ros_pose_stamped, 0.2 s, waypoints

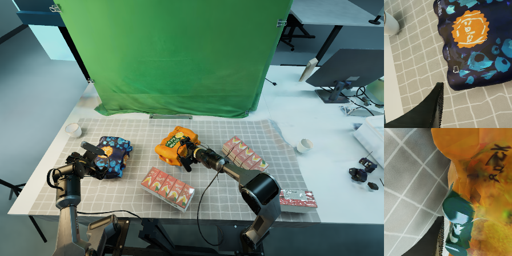R 377 -7 111, 61 45 -65, 39 55 74, 94. L 218 389 206, 54 24 -81, -25 -87 -42, 97. Camera -103 -32 890, 62 0 -78, 4 -100 3
right_pose: {position: {x: 0.3771, y: -0.0073, z: 0.1107}, orientation: {x: 0.321, y: 0.850, z: 0.350, w: 0.226}}
right_gripper: {position: 0.0940}
left_pose: {position: {x: 0.2176, y: 0.3894, z: 0.2057}, orientation: {x: -0.933, y: 0.183, z: -0.253, w: 0.178}}
left_gripper: {position: 0.0971}

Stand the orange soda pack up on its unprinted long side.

right_pose: {position: {x: 0.4058, y: 0.0239, z: 0.1507}, orientation: {x: 0.284, y: 0.899, z: 0.271, w: 0.193}}
right_gripper: {position: 0.0803}
left_pose: {position: {x: 0.2172, y: 0.3890, z: 0.2061}, orientation: {x: -0.934, y: 0.180, z: -0.254, w: 0.176}}
left_gripper: {position: 0.0973}
